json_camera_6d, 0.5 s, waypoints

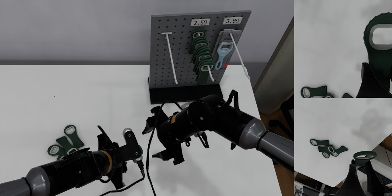R 15 118 637, -48 42 77, 39 89 -24, 58. L -76 171 687, 22 15 96, 38 89 -23, 29. Camera 844, 1 -54 -84
{"right": {"position": [0.015, 0.118, 0.637], "rotation": [0.786, -0.182, 0.590, 0.388, 0.889, -0.243], "gripper": 0.058}, "left": {"position": [-0.076, 0.171, 0.687], "rotation": [0.897, -0.420, -0.139, 0.383, 0.894, -0.231], "gripper": 0.029}}

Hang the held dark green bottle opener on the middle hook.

{"right": {"position": [-0.033, 0.152, 0.685], "rotation": [0.794, -0.174, 0.583, 0.370, 0.898, -0.236], "gripper": 0.058}, "left": {"position": [-0.076, 0.171, 0.687], "rotation": [0.897, -0.420, -0.139, 0.383, 0.895, -0.231], "gripper": 0.017}}
